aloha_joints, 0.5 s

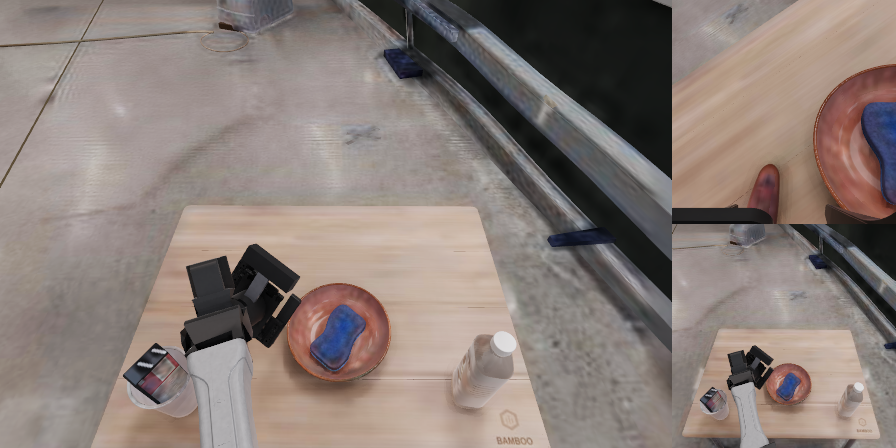R joints 18 137 126 -40 28 49, 582 138 100, 69 -27 -67, -56 -79 -25, 74. Camera 235 0 741, 66 -1 -75, -2 -100 -1
[0.318, 2.384, 2.206, -0.693, 0.494, 0.861, 1.00]

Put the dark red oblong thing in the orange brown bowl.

[0.339, 2.425, 2.247, -0.707, 0.449, 0.904, 0.88]
